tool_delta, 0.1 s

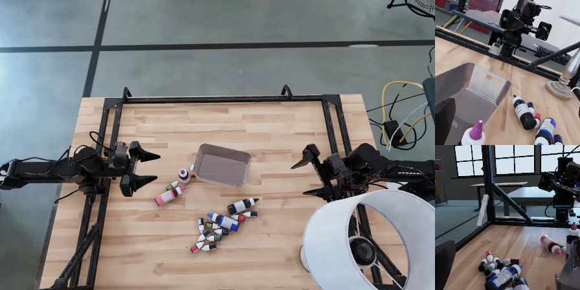R 239 814 261, -95 -9 -30, -31 4 95, 80. L -208 827 308, 100 4 4, 5 -35 -94, 80. Camera 1019, -1 91 42, 100 1 0

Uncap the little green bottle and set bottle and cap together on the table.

R501502500499498500500 L501500502504497497490
